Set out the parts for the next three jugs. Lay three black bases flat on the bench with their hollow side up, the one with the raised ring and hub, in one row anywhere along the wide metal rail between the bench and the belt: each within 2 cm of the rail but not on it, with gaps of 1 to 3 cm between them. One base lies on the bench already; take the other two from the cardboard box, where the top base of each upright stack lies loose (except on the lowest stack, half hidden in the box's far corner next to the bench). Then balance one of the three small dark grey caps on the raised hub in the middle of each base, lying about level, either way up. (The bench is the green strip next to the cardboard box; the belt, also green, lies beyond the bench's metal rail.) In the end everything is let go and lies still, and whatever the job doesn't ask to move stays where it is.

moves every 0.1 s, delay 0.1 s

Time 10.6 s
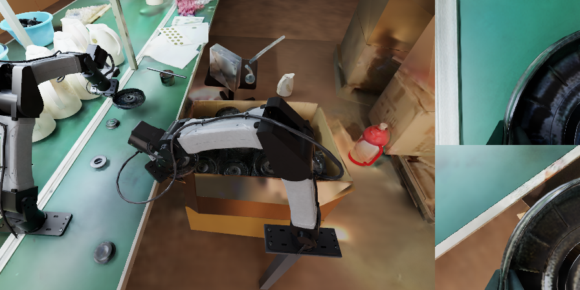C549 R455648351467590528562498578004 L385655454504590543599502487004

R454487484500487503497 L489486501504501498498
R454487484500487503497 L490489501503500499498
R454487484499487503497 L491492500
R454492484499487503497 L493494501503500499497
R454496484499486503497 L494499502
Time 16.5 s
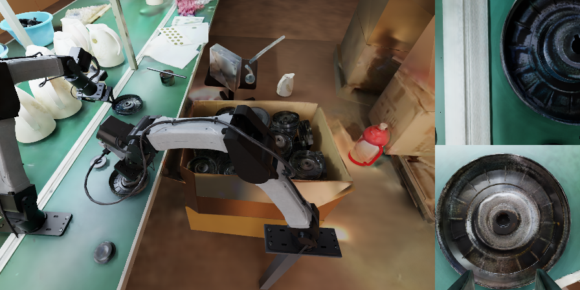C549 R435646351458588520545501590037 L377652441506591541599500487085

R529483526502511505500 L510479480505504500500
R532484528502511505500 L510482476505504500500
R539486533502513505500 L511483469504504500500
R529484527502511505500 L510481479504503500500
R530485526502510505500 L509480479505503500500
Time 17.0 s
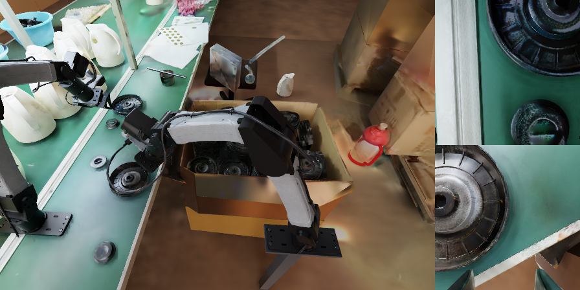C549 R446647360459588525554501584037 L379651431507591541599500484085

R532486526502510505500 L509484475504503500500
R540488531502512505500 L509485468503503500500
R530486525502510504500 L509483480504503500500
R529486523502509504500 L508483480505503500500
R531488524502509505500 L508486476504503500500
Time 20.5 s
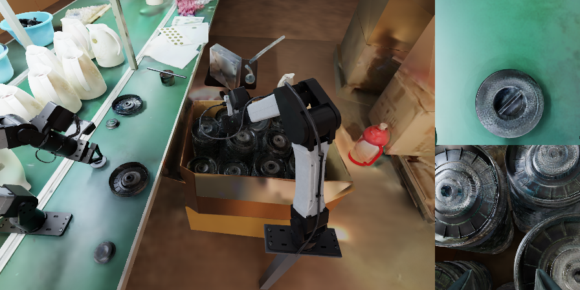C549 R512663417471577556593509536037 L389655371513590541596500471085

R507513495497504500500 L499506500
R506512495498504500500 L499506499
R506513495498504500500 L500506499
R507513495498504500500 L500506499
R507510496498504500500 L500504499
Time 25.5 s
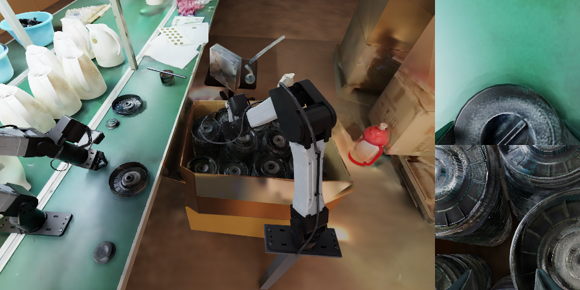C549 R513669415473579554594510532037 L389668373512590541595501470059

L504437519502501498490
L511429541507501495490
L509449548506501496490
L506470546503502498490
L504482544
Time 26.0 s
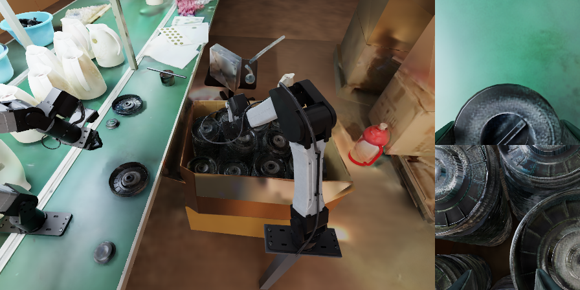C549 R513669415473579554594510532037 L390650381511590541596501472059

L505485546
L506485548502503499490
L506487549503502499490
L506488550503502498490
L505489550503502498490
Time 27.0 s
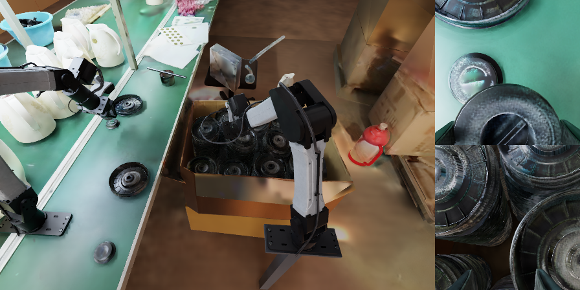C549 R513669415473579554594510532037 L393648418511591540596501471059

L503492547
L503492548
L502495548
L502497548
L501500547
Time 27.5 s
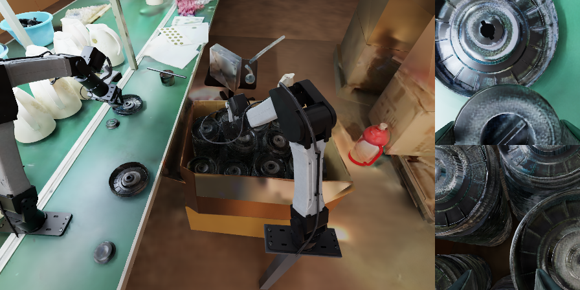C549 R513669415473579554594510532037 L394648437511591540596501471059

L504505544503500499490
L507509539505500500490
L507510532505499500490
L505504523504499500490
L502504514
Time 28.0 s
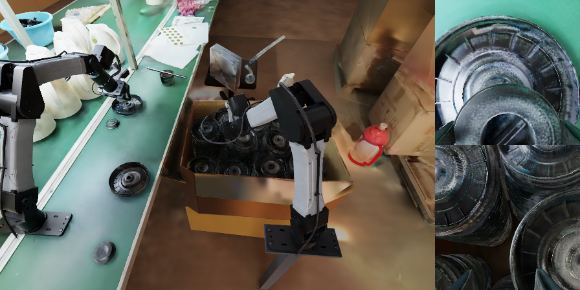C549 R513669415473579554594510532037 L396655451512590542596501471059

L500505510502500500490
L499508508
L498513505499501500490
L497514504
L496513503
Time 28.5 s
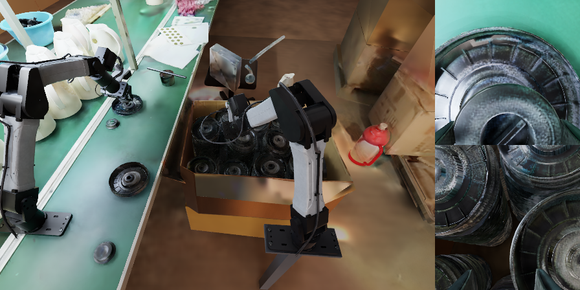C549 R513669415473579554594510532037 L397657453512589543596501471059

L495513503499501500490
L494515501
L494517500497501500490
L495515499497501500490
L496512500
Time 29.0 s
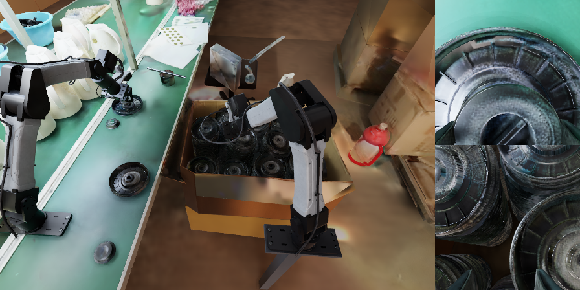C549 R513669415473579554594510532037 L396660454512589543596501471059

L497508500
L497507500
L497507500
L497507500
L497507500
L497507500
L497506500
L498505500
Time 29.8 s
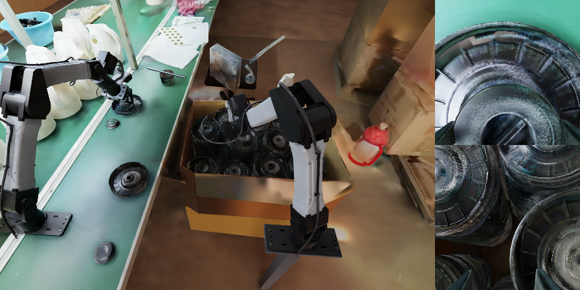C549 R513669415473579554594510532037 L396661454512590542595501470059

L499502500
hold
hold
L500503500
L500506500
L500505500499500500528
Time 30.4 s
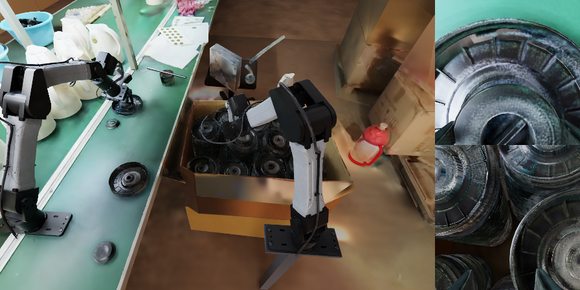C549 R513669415473579554594510532037 L395663454513590542595501470059

L500504499499500500528
L500501500500500500519
hold
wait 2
L500475499
L500452498
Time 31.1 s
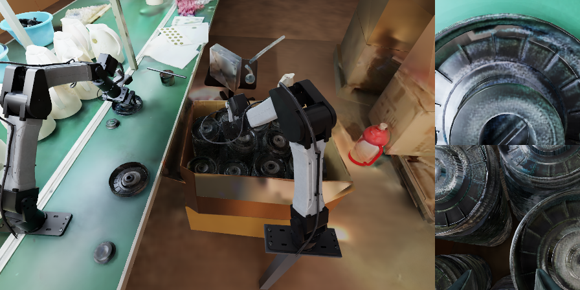C549 R513669415473579554594510532037 L395664454512591540595500470085

L502445489501500500460
L506444485505500499460
L506451471504500499475
L507459462503500500493
L510467458501500500500
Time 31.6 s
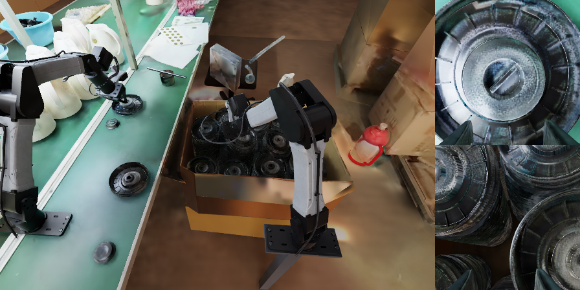C549 R513669415473579554594510532037 L394655445511593535595500470041

L511474457501500501500
L509478471
L507478472503499500500
L506479468503499500500
L507479459502499501500
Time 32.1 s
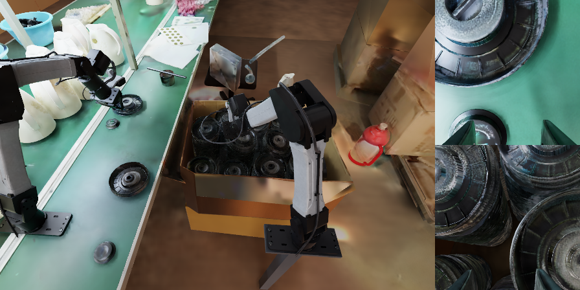C549 R513669415473579554594510532037 L396652429511595531595499468039

L508478473503499500500
L508479473503499500500
L506483467
L506484458501499501500
L506481473503498500500
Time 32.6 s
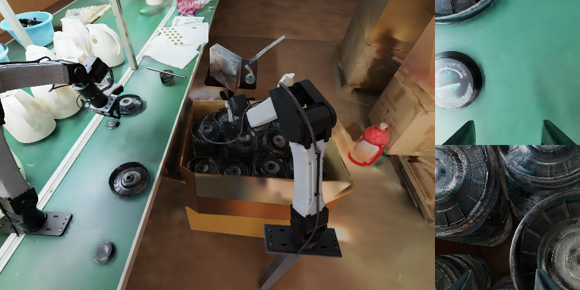C549 R513669415473579554594510532038 L397651414511596527594499466039

L505482473503498500500
L504486465501498501500
L505487456500498501500
L505485470
L503486471502498501500
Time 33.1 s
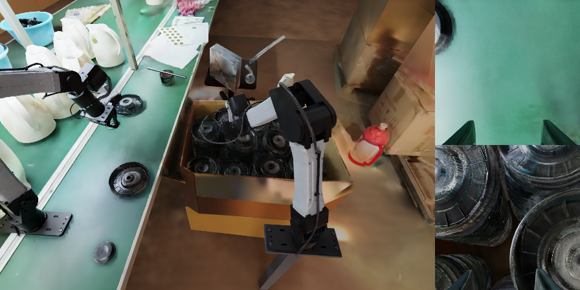C549 R513669415473579554594510532038 L400649401510596525594499465039

L503488466501498501500
L504489456500498502500
L503487470
L502488471501497500500
L501491466500497501500
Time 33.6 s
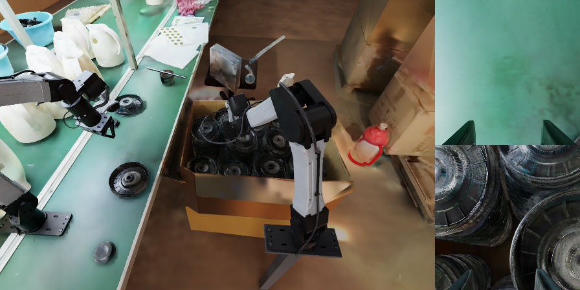C549 R513669415473579554594510532038 L401648387509597522593499464039

L502492456499498501500
L502490471
L502490472502497500500
L502493466501497501500
L502494457500498502500
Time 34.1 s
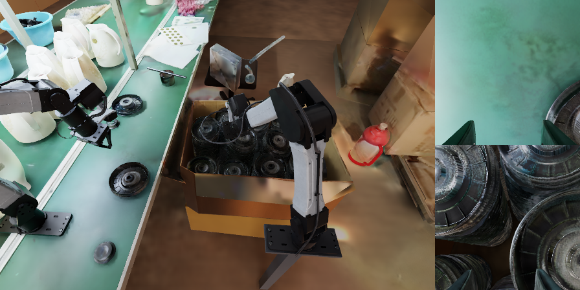C549 R513669415473579555594510532038 L403648373508598518593499463039

L500492472501497501500
L501498476502495500500
L501504476503495501500
L502506474503496501500
L503503481504496500500
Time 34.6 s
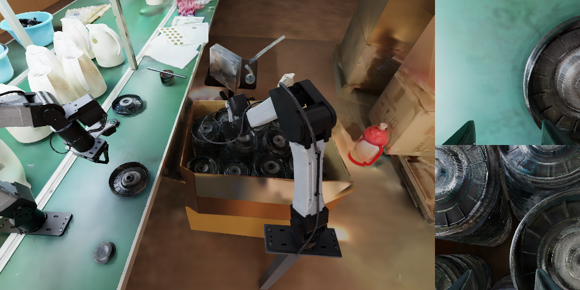C549 R513669415473579555594510532038 L404650359505599515593501462039

L502499490505495499500
L501501497504496499500
L501503501503497499500
L501504501502498499500
L500505501
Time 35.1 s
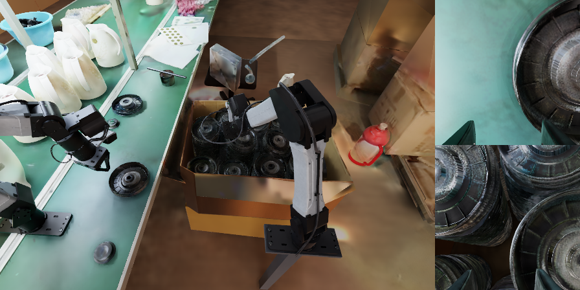C549 R513669415473579555594510532038 L405653355506599516593500464039

L500506500
L500506500500499500500
L500507500
L501505499
L500502499
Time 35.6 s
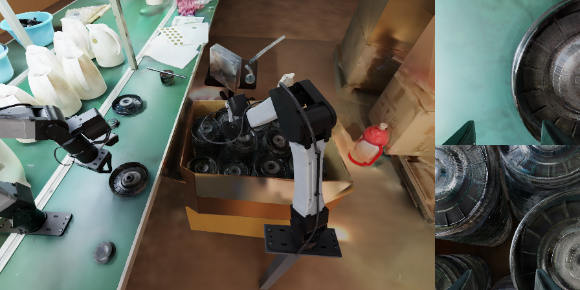C549 R513669415473579555594510532038 L405656356506599516593501464039

hold
hold
hold
hold
hold
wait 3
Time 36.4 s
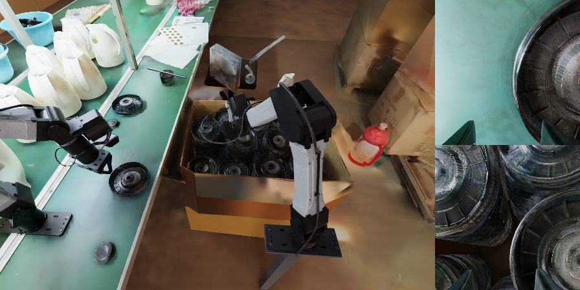C549 R513669415473579555594510532038 L405657356505599516594501465039

hold
hold
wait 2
R496505511502499497500
R493510523504498495500
R495524519502499495500 L504509505
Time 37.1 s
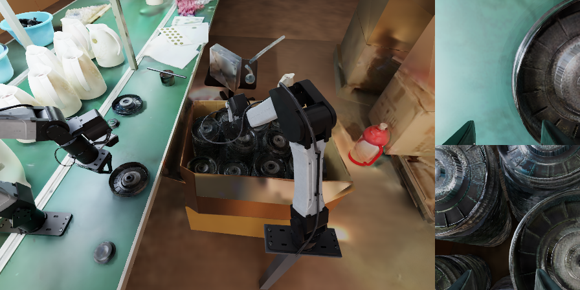C549 R513669416473579556594509532038 L405657356506599516594500466039

R499542506497500495500 L507518510
R503546494494500495500 L505521509
R504545491494500496500 L500524504497501504500
R505544488495501497500 L499524503498501503500
R506547484494500497500 L496526500498501503500
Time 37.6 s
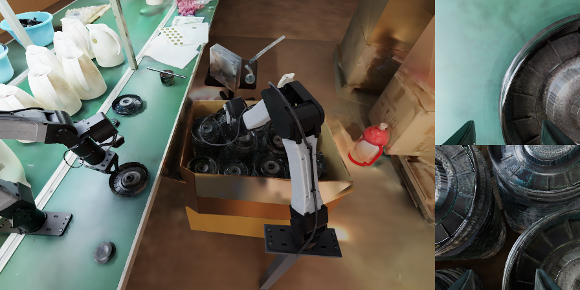C549 R512676421475578558595506532038 L409662359508598518594499466039

R507548482493500497500 L491528496497501503500
R503526489494500497487 L494514498498501503485
R499504496495500497487 L498501502498501503485
R498499499496500498469 L501497504498501502469
R497497503499500500475 L502496505499501501475
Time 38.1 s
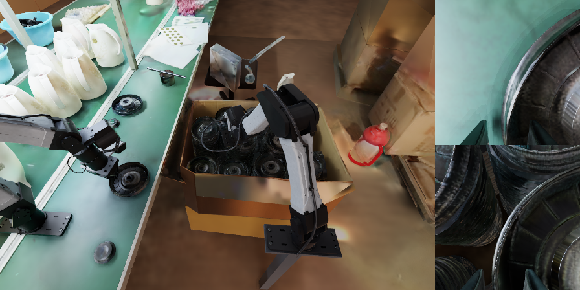C549 R514684417478582553595505531007 L408668357506598516594500465007

R496497504500500500494 L504497506500501500494
R497499502 L503497506
R496499503 L503497506
R496498504 L503497506
R496475504 L503474506
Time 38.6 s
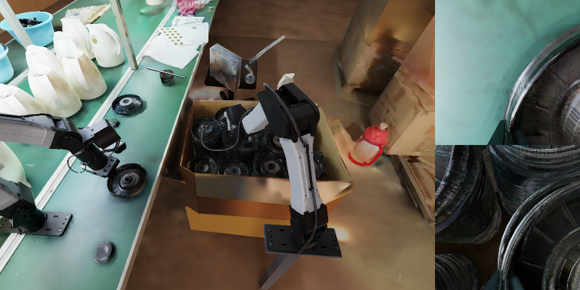C549 R514683417478582553595505531004 L408667357506598516594500465003

R496451504 L502450506
R492436507503497502497 L504450510502499498498
R486430513507494503497 L505461513504499495498
R486442509505492502497 L500476510503498497498
R480458496502490501497 L494483508
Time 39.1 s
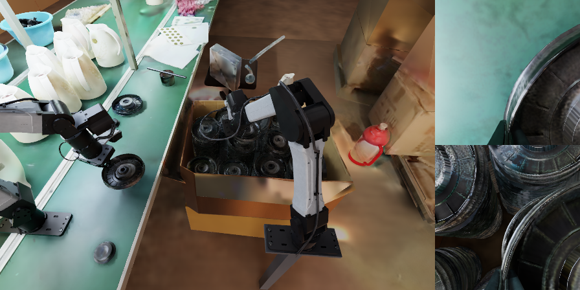C549 R515666416479583551595504532004 L407654358504599515594501466003

R473465488502488500497 L492482509502498498498
R467467484502488500497 L491482511502498498498
R460470481502487501497 L490484511502499498498
R459474480503488501497 L490486511502499498498
R460480478502489501497 L489487510
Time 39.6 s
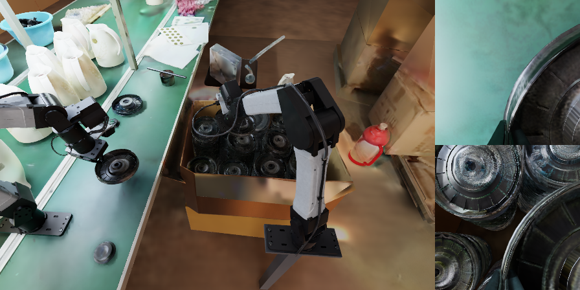C549 R506656409474584548590503543004 L402651360503599515595502470003

R460484476501489501497 L489488510501500497498
R461487475501490500497 L488489510501500497498
R462488475501491500497 L488490509
R461488474501491500497 L488491508501500498498
R462487475501492501497 L487493507
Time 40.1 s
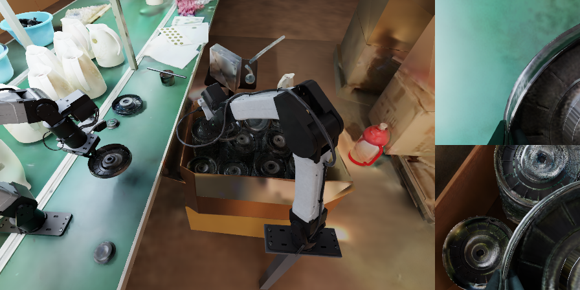C549 R492653398468585542582503557004 L396648364503599516596502473003

R463487477502493501497 L487494507501500499498
R462486477502493501497 L486495507
R462486476502493501497 L485497506500500499498
R462486476501493501497 L485498505
R463488476501493500497 L485499504499500499498
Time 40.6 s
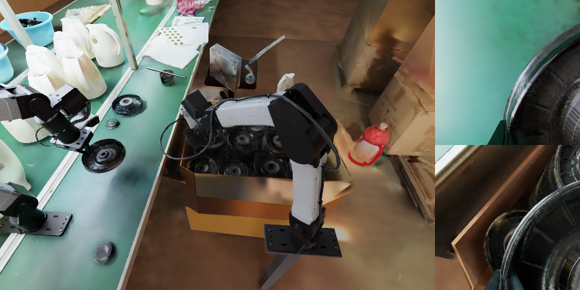C549 R478651386464585537575502567004 L390647367502598518597502476003

R462490476501493500497 L485501503
R462493475500493500497 L485502503499500499498
R463498474499493499497 L484502502
R463503474499493498497 L484503502499500499498
R463507474499493497497 L485503503
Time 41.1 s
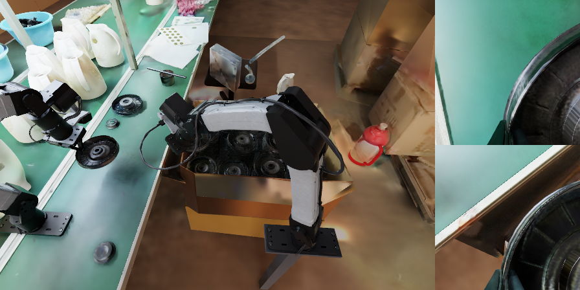C549 R464645375459585534566502575004 L383647370502598518598502479003

R463507473499493497497 L486504503498501499498
R463506472499493497497 L486505503499501499498
R463505473499493497497 L486506504499501499498
R463506473499493497497 L486508504499500499498
R462506472499493497497 L487509504
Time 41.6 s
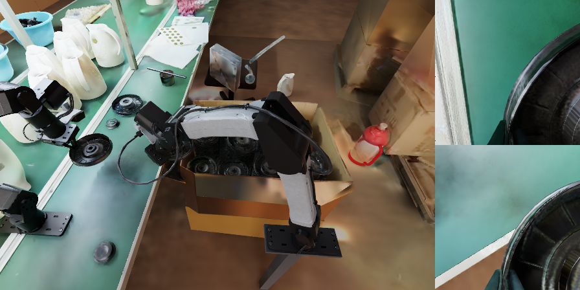C549 R451644363457586528557502582004 L377647373502598518598502482003

R463507472499493497497 L487510504
R462507471499493498497 L488513504498501499498
R463507471499493497497 L489515504497500499498
R463508471499493497497 L490517503497500499498
R462512471499492497497 L492518503497500499498
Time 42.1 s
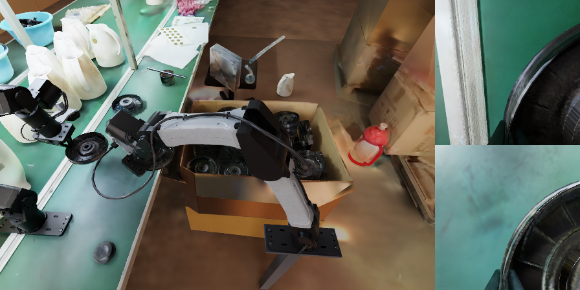C549 R437642351456587522547501588004 L371650376501598519599502485003

R462516471499492497497 L494520502497500499498
R464519472499492497497 L495520501497500499498
R465527479499489499497 L496523500497498500498
R467532487498488500497 L498524501498498501498
R474532493498488500497 L498521499497497501498
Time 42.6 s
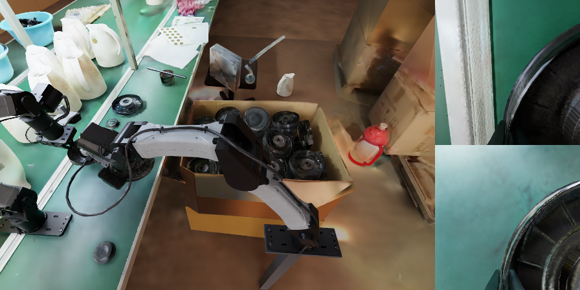C549 R423645342454587517538501593004 L369656379501598520599502486003

R483533493499492499497 L498519498497498501498
R489530492499495498497 L499517498
R494530493499497497497 L499516498497499499498
R497533492499497495497 L499515497497499499498
R498535491499498494497 L499513498
